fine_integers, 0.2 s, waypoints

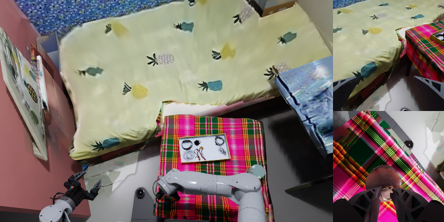R 238 53 67, -2 5 -100, 73 68 1, 18. L 255 416 251, 75 -29 -59, -38 -93 -2, 79. Camera 74 46 1357, 44 3 -90, 4 -100 -1
23842,5254,6743,-12419,-28430,-516,1795,25511,41636,25052,26154,-5313,13401,7879

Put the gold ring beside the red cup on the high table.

23265,5213,6252,-10915,-29462,-62,1200,25511,41636,25052,26154,-5313,13401,7880
